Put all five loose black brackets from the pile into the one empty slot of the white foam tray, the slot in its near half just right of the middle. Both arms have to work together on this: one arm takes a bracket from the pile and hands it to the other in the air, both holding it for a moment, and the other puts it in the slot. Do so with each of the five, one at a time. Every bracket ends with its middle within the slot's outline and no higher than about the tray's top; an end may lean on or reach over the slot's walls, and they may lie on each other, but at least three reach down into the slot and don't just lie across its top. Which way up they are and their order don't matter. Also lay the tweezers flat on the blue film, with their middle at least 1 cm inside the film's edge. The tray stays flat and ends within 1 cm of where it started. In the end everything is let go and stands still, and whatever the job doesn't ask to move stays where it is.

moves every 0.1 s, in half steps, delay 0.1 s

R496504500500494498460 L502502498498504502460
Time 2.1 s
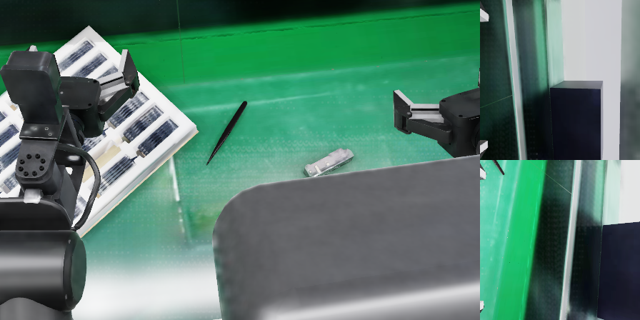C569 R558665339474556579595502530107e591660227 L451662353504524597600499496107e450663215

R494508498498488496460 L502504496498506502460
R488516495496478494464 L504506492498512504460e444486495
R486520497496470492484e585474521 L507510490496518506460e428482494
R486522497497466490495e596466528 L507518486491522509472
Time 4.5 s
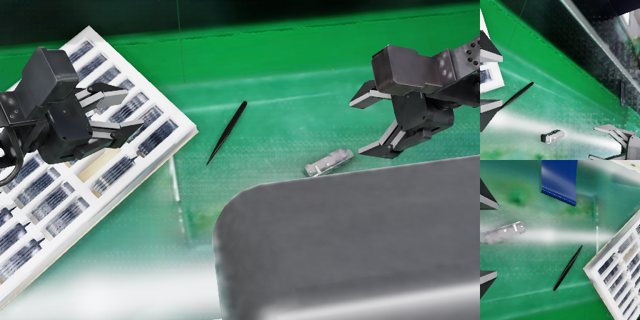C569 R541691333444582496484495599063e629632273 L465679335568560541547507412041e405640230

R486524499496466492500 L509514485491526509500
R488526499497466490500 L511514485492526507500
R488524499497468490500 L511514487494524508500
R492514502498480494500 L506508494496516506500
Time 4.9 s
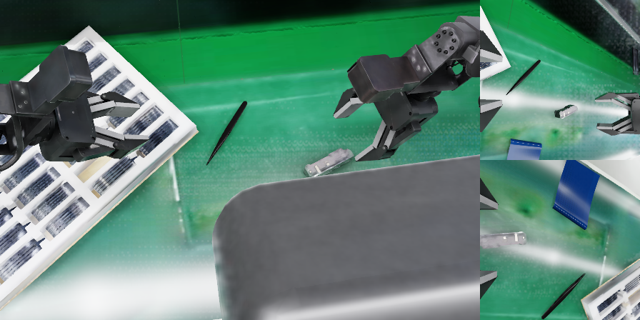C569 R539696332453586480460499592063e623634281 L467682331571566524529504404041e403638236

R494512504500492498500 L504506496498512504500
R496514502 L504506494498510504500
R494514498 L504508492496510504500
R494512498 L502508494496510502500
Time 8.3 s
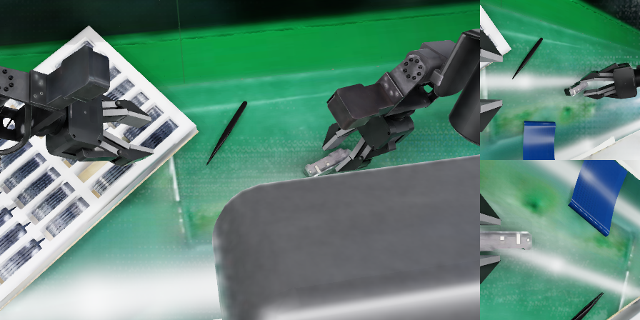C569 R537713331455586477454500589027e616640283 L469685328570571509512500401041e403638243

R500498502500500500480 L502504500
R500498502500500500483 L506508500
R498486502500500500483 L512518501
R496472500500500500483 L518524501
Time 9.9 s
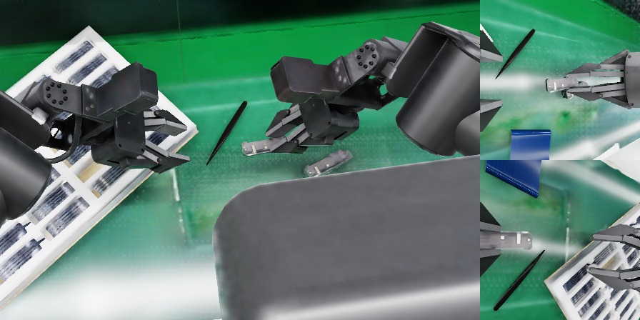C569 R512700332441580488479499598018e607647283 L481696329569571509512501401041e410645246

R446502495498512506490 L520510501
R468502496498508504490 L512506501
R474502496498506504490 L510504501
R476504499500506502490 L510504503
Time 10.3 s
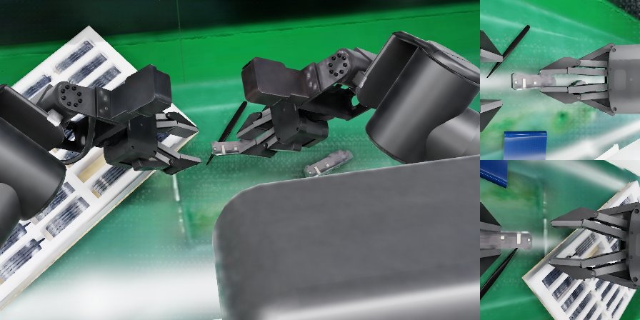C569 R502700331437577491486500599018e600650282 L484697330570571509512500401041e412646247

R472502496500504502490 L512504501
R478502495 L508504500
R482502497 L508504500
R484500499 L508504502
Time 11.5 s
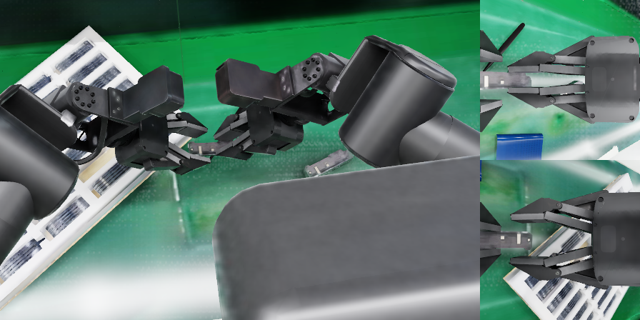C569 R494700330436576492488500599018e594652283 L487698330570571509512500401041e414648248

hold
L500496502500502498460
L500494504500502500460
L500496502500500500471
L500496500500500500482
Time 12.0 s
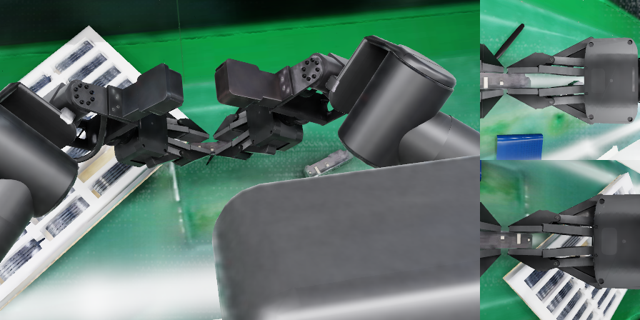C569 R494700330436577493488500599018e594652283 L487698330570571509512500401019e414647248

L500498500500500500482
L500498500500500498482
hold
hold
hold
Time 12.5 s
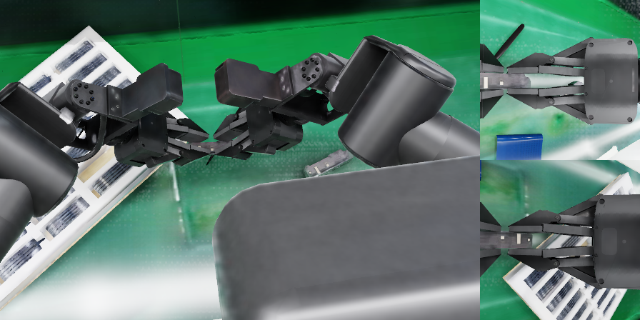C569 R494700330436576493488500599018e594652283 L487698330570571509512500401019e414647248

hold
R500500498500500500540
R500500498500500500540
R500500498500500500538
R500500500500502500518
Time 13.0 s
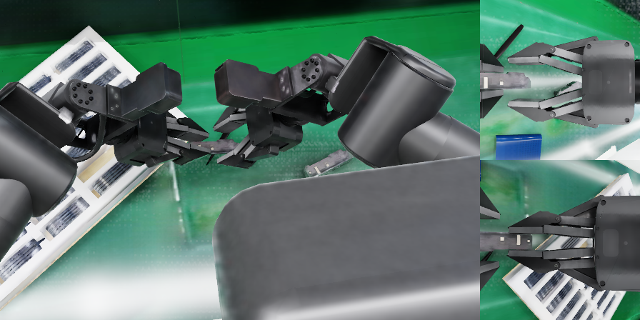C569 R494700330436576492488500599050e594652283 L487698331570571509512500401019e414647248

R500500500500502500506
hold
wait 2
R514498503 L488496497
R528500504 L474492496
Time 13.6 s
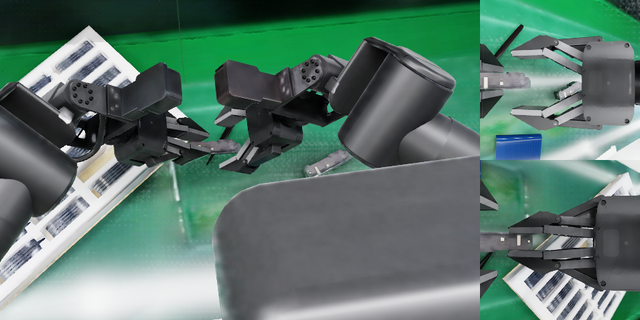C569 R494700330436576493489500599062e595652282 L487698330570571509512500401019e414647248

R554502505500492496500 L460490498498490504490
R570504502500486494500 L452492499496480508490
R556502507502490494500 L466494498498484506490
R554504505502488492500 L464496498498484508490
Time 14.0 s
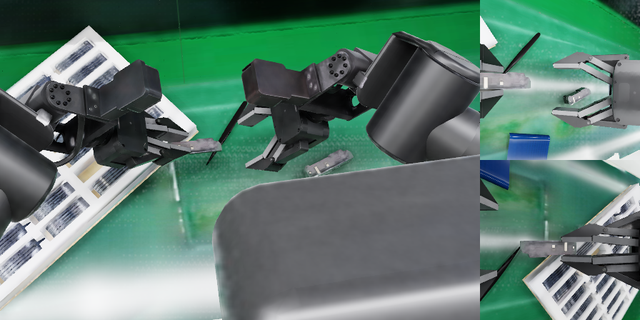C569 R504700331438578490483500599062e602649282 L479696330567573513520499402019e410645245

R564504502502482492500 L456498497495476510490
R562506506502486492500 L460496500498478508490
R562510504502486492500 L458498497498478508490
R566512500503480490500 L446500497495472510490
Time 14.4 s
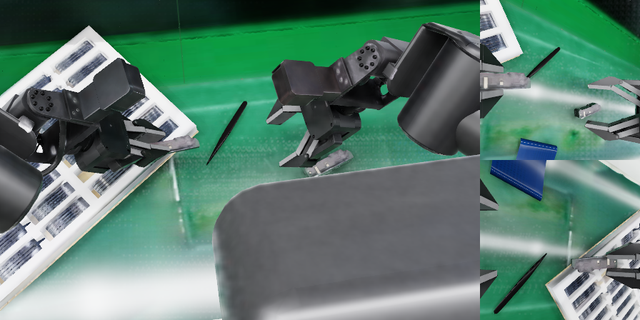C569 R515701331443581485473499596062e609645283 L471696330560577520534498406019e408643241

R552512503500488492500 L462500498496480508490
R544512503502490494500 L462502498498480508490
R552516499502484492500 L448504499495472510490
R562524502503484490500 L440508498495468512490
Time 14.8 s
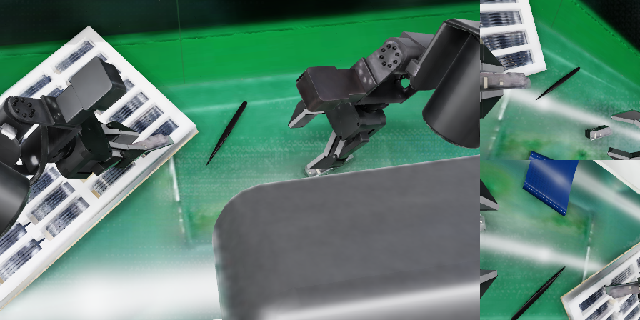C569 R525703331449584480462499593062e614641283 L462696330551582528550498414019e407642237

R550524503502488492500 L448508499495472510490
R532518500500494494500 L470504498498484506490
R524518499 L476504501498486504490
R520520499500496498500 L474508500498484506490
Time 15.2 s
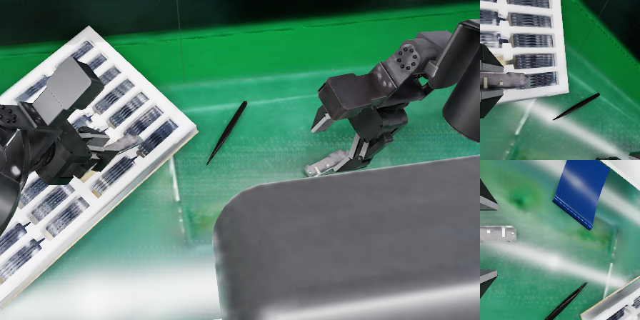C569 R534707331454586478456500590062e616639283 L453698329541585533564499423019e407643234

R522522499 L476510499498486506490
R514520499 L482508499500492502490
R512518501 L486508501
R508516498 L486510501
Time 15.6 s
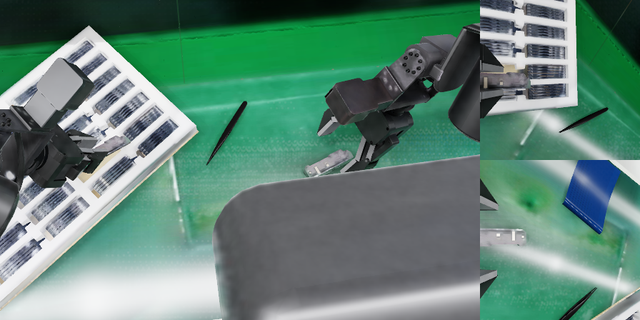C569 R537710332455586477455500589062e617639283 L449699329536587535570500428019e408643233

R506514498 L488510499
R502514496 L490510499
R500516496 L492512500
R500512496 L494510500
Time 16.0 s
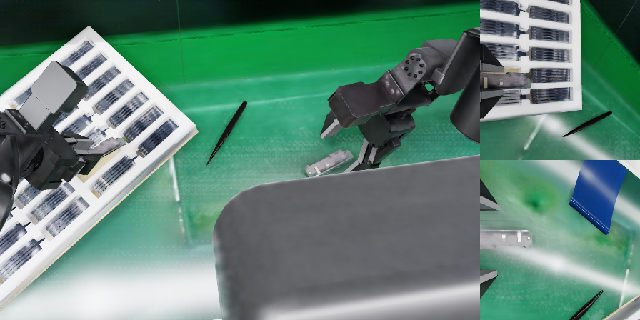C569 R538713332455587477455500589062e617639283 L447701329536586535570500428019e408643232

R500506498 L496506500
hold
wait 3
L492506498500496502490
L486512497500494502490
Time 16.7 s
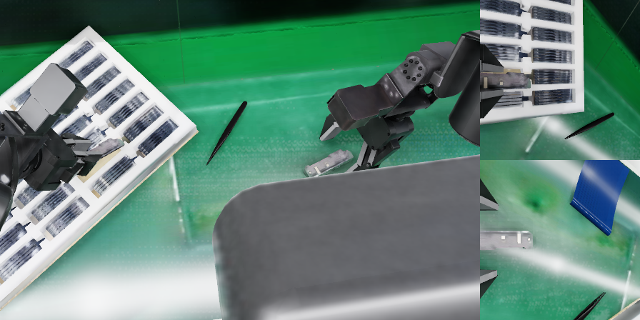C569 R538714331455586477455500589062e616640283 L446702329536587535570500429019e408643232

L488520497
L494522500
L498520498
L500518496
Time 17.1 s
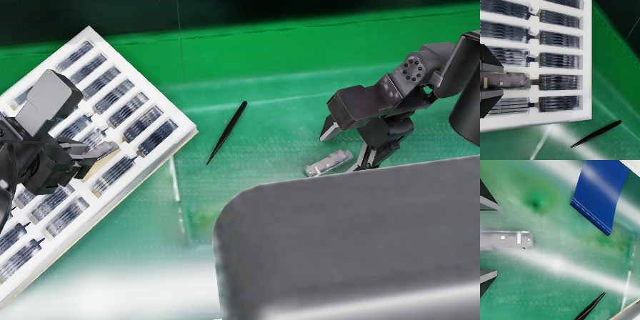C569 R538714331455586477455500589062e616640283 L444706329534587536572501430019e409644231

L500518498
L502518498
L502512498
L502510498
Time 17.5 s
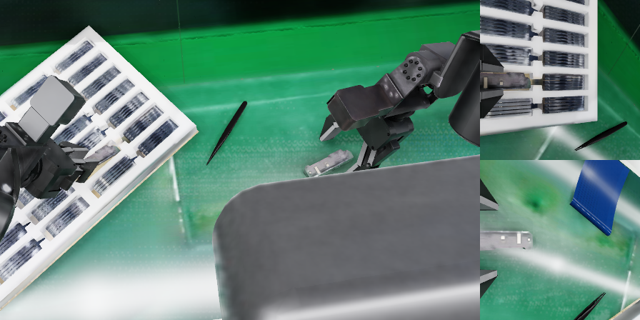C569 R538714331455586477455500589062e616640283 L444709329534587536572501430019e409645231

L502512498
L502510498
L502504498
hold
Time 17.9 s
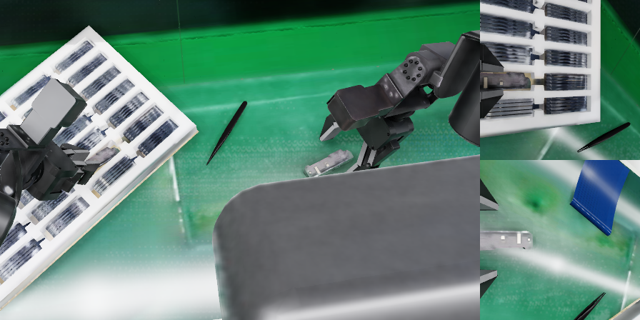C569 R538714331455586477455500589062e616640283 L443710329534587536572501430019e410645230

hold
R500500500500500500460 L502500500500498500522
R500500500500502500460 L502500500500498500522
R500500500500502500460 L502500498500500500519
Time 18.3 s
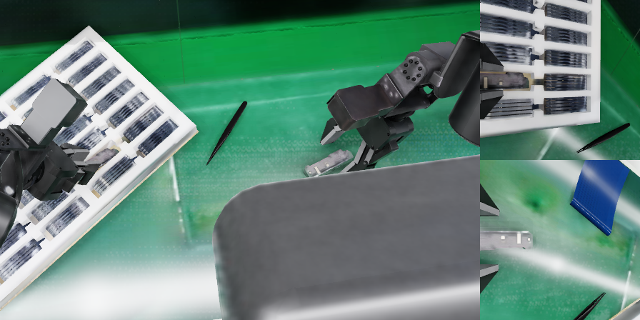C569 R538714331455586477455500589041e616640283 L444711329534587536572501431027e410645230

R500500498500500500469 L500500500500500500506
R502500500500500500481 L502488500
R502500500500500500483 L506474500
R500486500500500500483 L520460503502508496500
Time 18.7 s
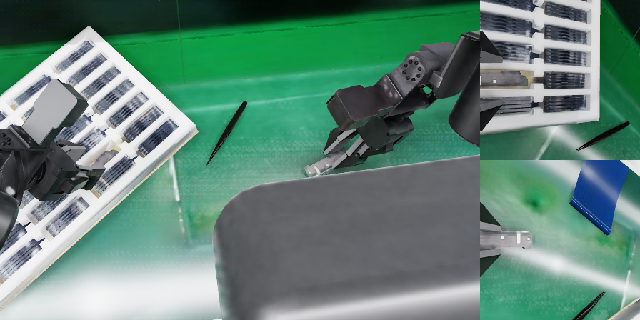C569 R537714331455586477455500589018e616640282 L444709329534587536572501431039e409645230

R498472500500500500483 L532454504504518492500
R480454501498506502490 L540458506504526492500
R464444502498514506490 L546468505505528490500
R466456502500510506490 L534480504504520492500
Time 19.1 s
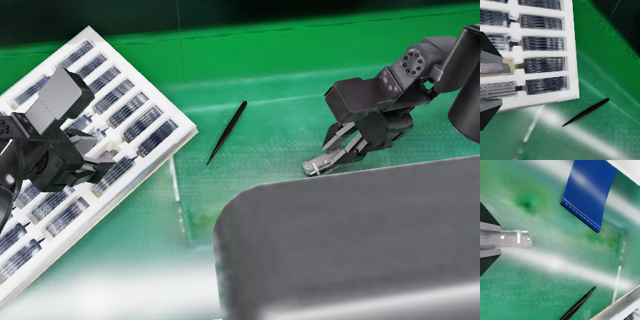C569 R534706331453585479460501592018e616640282 L453700329545583532560499420039e407642233

R454472499500510508490 L532488502504518494500
R438478498498516508490 L544486501504524492500
R442480496498512508490 L538488502502520492500
R440486496498512508490 L540490504502522492500
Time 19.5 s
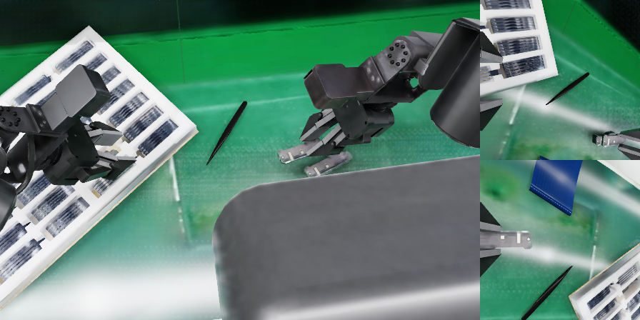C569 R525702331448583482467500594018e614642283 L459698329553580528549498413039e406641235

R432490500498518508490 L552488503505528490500
R446492495500510508490 L538492502504520494500
R454496495500508506490 L538496504504520494500
R446500501498514506490 L554496503505528490500
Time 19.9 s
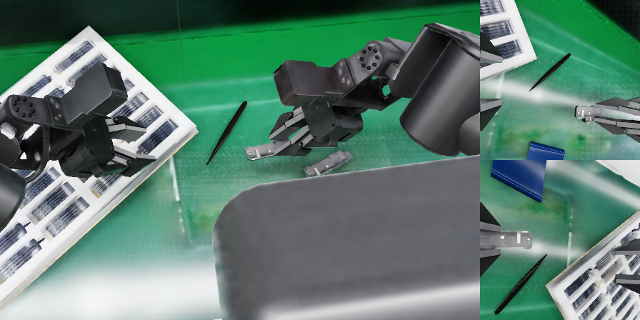C569 R514700331442581486476500597018e608646282 L468696329561577521534498406039e407642239

R434498496498514508490 L560498504505530488500
R446498497498512508490 L552500505505526490500
R468500498498508504490 L530500506502516494500
R474500498498506504490 L524502505500508498500
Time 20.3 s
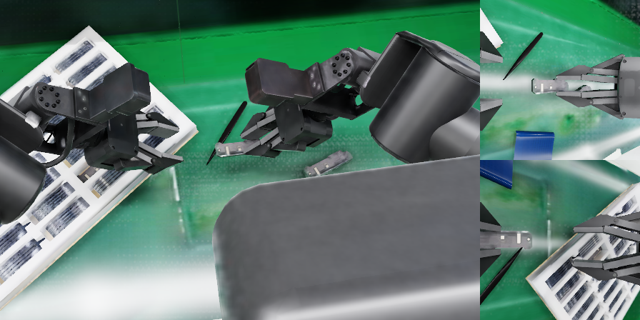C569 R504700331438578490485500599018e601650282 L478696329569572510516499401039e410644245

R474500498500506504490 L526502504500504498500
R474500496500506502490 L528502502
R478500497 L520504501
R480498497 L518504503
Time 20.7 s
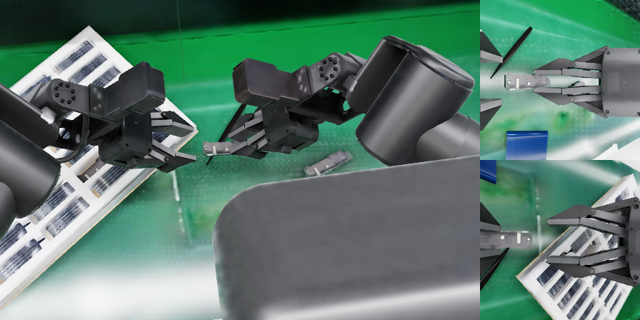C569 R499700331436577493489500599018e598652281 L483697330570571508513499401039e412646247

R484500499 L516502503
R486500501 L514502503
R486498501 L514502503
R486498501 L516502503
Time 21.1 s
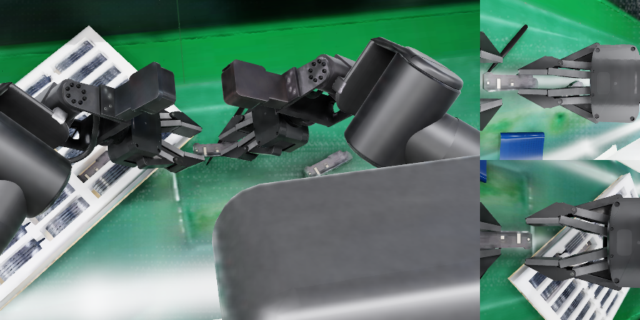C569 R496700330436576493489500599018e595652282 L485697330570571508513499401039e413647248

R490498499 L510502503
R494500500 L504500502
hold
hold
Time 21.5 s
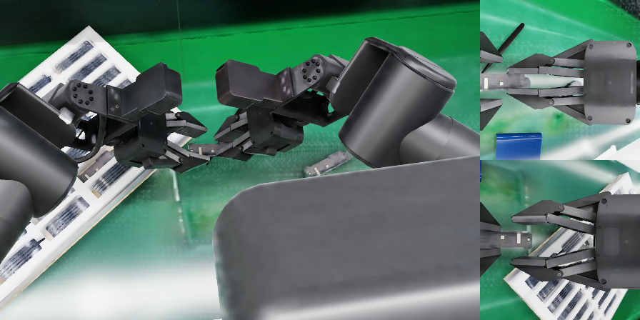C569 R494700330436577493489500599018e594652282 L487698330570571508513499401039e414648248

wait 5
L500500500502500500461
L498500500502500500461
L498500498500502500472
L498500498500500500482
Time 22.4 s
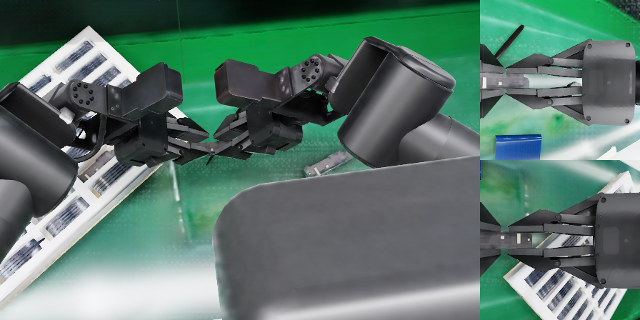C569 R494700331436577493489500599018e594652282 L487698331570571509513500401018e414648248

L498500498500500500482
L500500500500500500482
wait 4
R500500500500500500540
R500500500500500500540
R500500500500500500538
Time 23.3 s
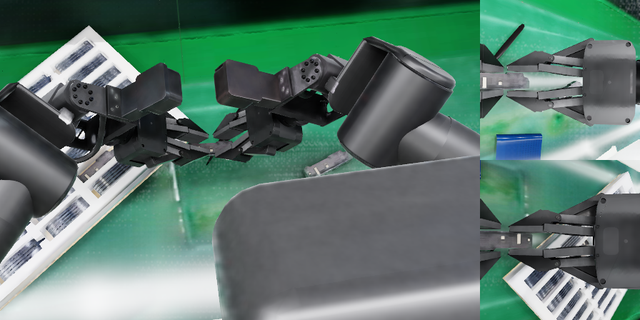C569 R494700330436577493489500599034e594652282 L487698330570571509512500401018e414648248

R500500500500500500519
R500500500500500500506
hold
hold
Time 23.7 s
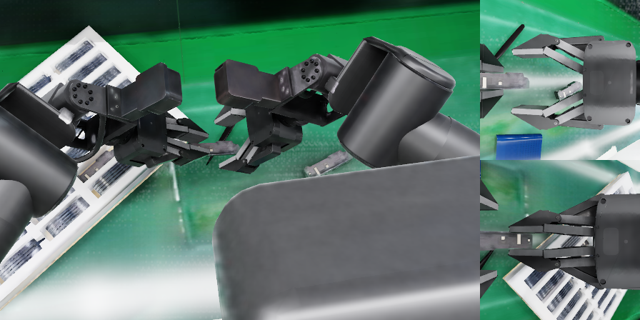C569 R494700330436577493489500599062e594652282 L487698330570571509513500401019e414647248

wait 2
R512500501 L486496497
R522500501 L472492496
R548502505500494498500 L452492497498488504490
R566504504500488496500 L444492497498478506490
R580506509503486490500 L440494494498472508490
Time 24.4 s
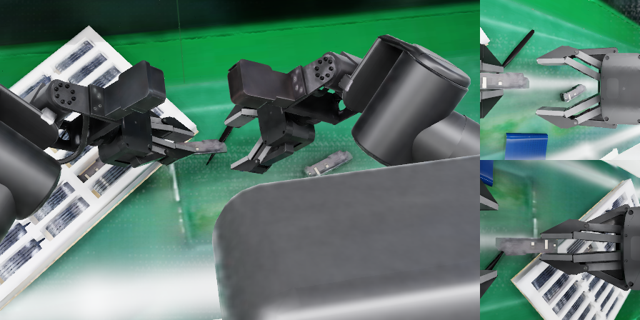C569 R500700330437577490485501599062e598651282 L480696330568572512518500402019e411646245

R578506509505484490500 L440498494496468508490
R552504507504488492500 L458500493496478506490
R554510503502488492500 L456502495496478506490
R564512500502482492500 L442504496496470508490
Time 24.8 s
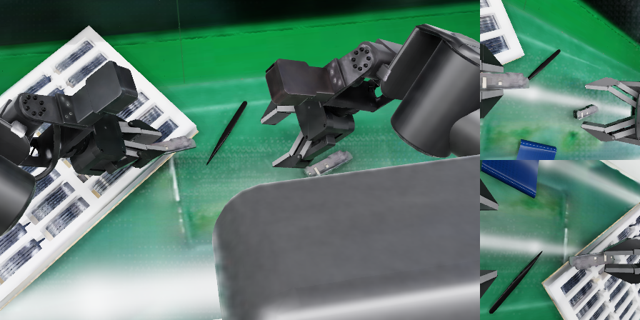C569 R513700331442580486475500597062e607646283 L470696330562576522536498407019e408643239

R576518505503482490500 L432506496495464510490
R568518504503484490500 L434510494495464510490
R560522504505486490500 L436514494496466508490
R556524503505486490500 L436518494496466508490
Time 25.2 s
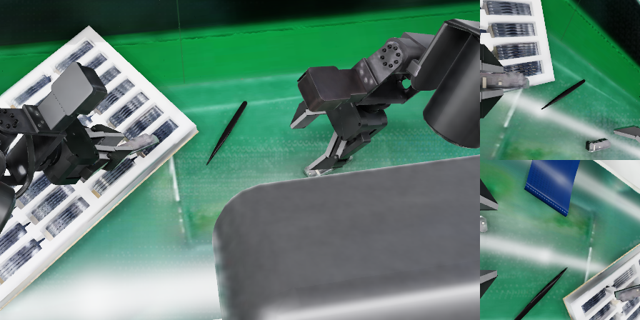C569 R526703331449584480463500593062e614642283 L457697330549580534558499418019e407642232

R548526501502488492500 L442524494498472506490
R540526502500490494500 L454526495498480504490
R524518501500494496500 L470520496498488502490
R518518501 L480522497
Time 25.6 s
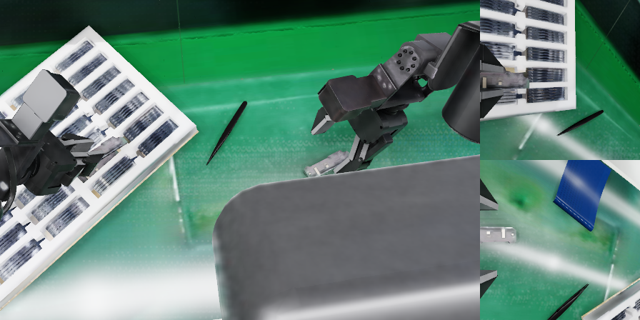C569 R534708331454586477456500590062e616639283 L447701329540582540571500429019e408644228

R516518501 L484526497
R518522499 L486528497
R512518499 L494524498
R508516498 L500522496
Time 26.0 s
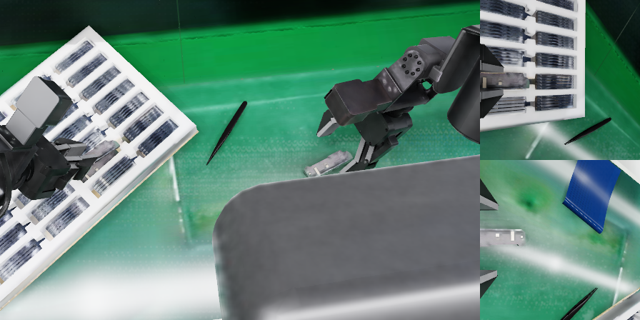C569 R536711331455586477455500589062e617639283 L444705329539582541572500430019e409644227

R506514500 L500520496
R504514500 L500518498
R502514498 L500518498
R500514498 L500516498
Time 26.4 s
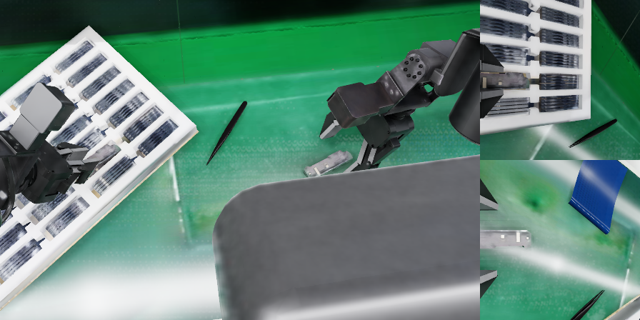C569 R538713332455586477455500589062e616640283 L444709329539582541572500430019e409645227

R500510498 L500510500
R500506498 L500506500
R500504498
hold
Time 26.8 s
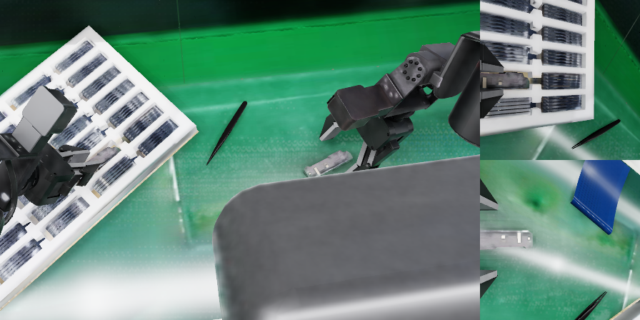C569 R538715332455586477455500589062e616640282 L444710329539583540572500430019e410645227

hold
R500504498500498500460 L500502500500500502522
R498504498500498500460 L500502500500500502522
R498502500500500500460 L500500498500500500518
R500500500500500500469 L500500500500500500506
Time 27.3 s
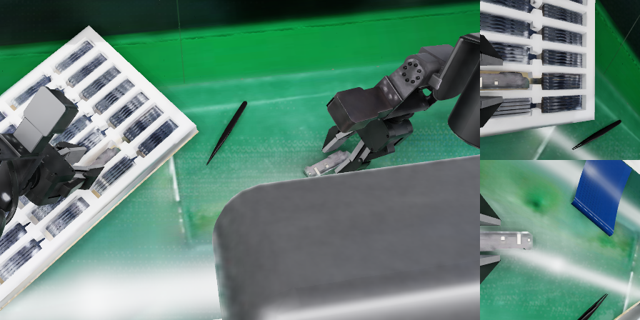C569 R538715331455586477455500589026e616640282 L444711329539583541572500430036e410645227

R500500502500500500481 L502486500
R500500502500500500483 L504474500
R498486500500500500483 L518462501502510498500
R498472500500500500483 L530456500502518494500
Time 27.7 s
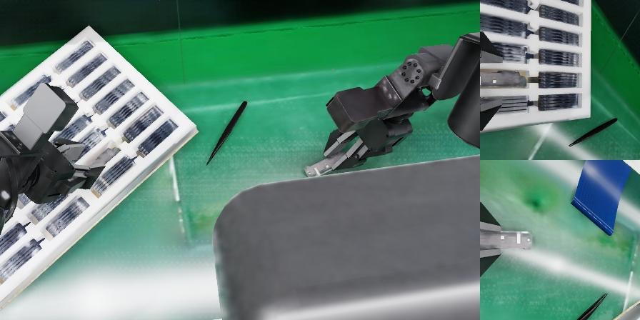C569 R537715331455586477455500589018e616640282 L445707329540583540571500430039e409644227

R482452503500506504490 L542460503502526494500
R466444504500514506490 L548470503504530494500
R468456500500510506490 L536482502504520496500
R458472497498510506490 L534488500502518496500
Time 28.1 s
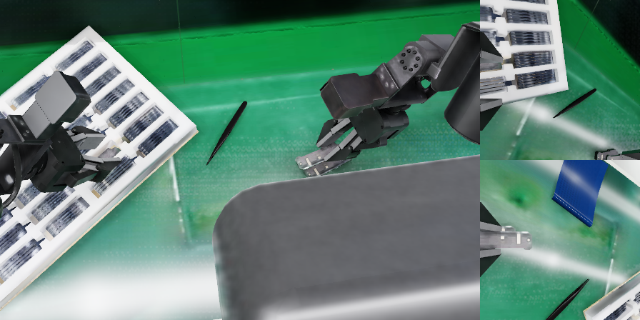C569 R533706331452585479460500592018e616640282 L453700329549580534558499419039e406642230

R440476498498516508490 L546486501502526494500
R440476496498512508490 L538488502502522494500
R442484496498512508490 L540490502502522494500
R434488500498518508490 L552490501502528494500
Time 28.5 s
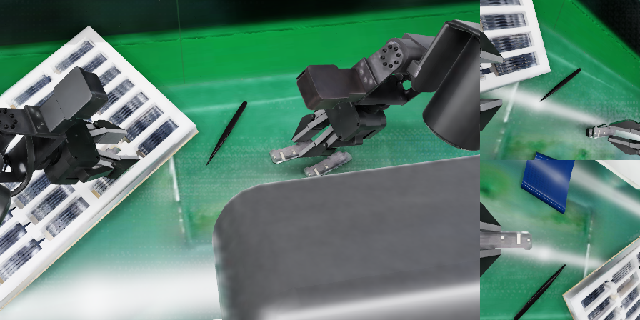C569 R523702331446583483469500595018e613643282 L461697329558577527545498411039e406641234

R450492495498512508490 L538494502502520496500
R452494495498510508490 L540496502502520494500
R446498501498514506490 L554498501502528492500
R436496496498512508490 L560500504504530492500
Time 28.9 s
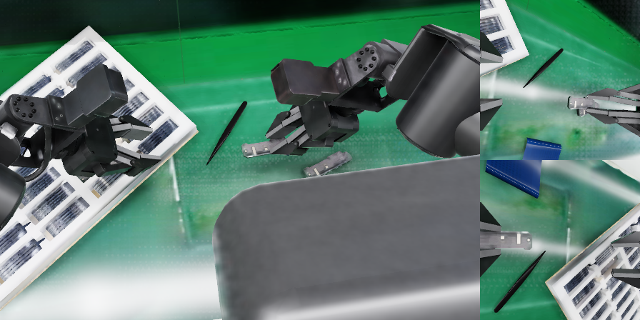C569 R512700332441580488479500598018e607647282 L471696329565574518529499404039e407643239

R446498495498512506490 L550502505504526494500
R468500496498508504490 L530502504500514496500
R472500496500504504490 L524502503500506498500
R474500498500506504490 L524504501500504500500
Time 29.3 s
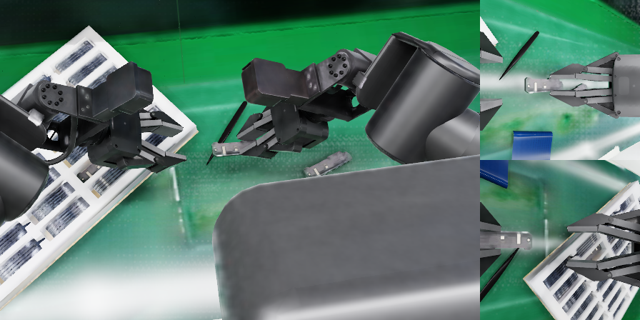C569 R502700331437577491486500599018e600650282 L479696330570571510514500401039e411645245

R474500496498506502490 L526504500500504500500
R480500497 L520504499
R482498499 L516504501
R486500501 L514504501
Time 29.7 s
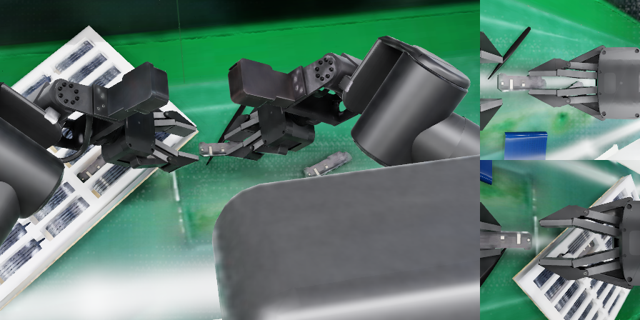C569 R498700330436576492489501599018e597652282 L484697330570571509512500401039e412646247

R488500501 L512504501
R488500499 L512504501
R486498499 L514504501
R490498499 L510504501
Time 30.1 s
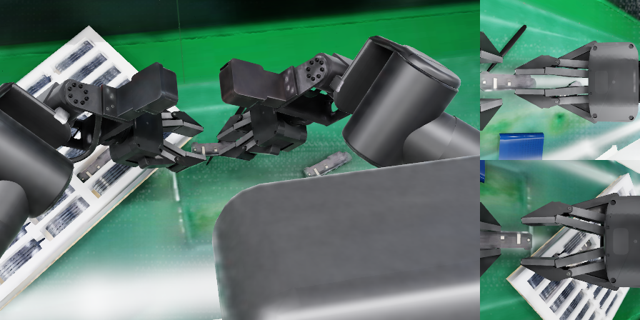C569 R495700330436576492489501599018e595652282 L486697330570571509512500401039e414647248

R496500502 L504502500
hold
hold
hold
